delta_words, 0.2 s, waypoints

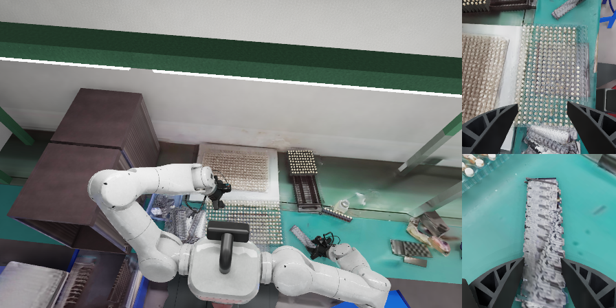R 471 1441 355, -35 83 42, 76 -1 65, 40. L -4 1104 476, 36 93 10, 6 8 -99, 66. Camera 1457, 2 84 54, 100 -3 0

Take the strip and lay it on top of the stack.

R tipaway 0 open 14 L right 0 close 1
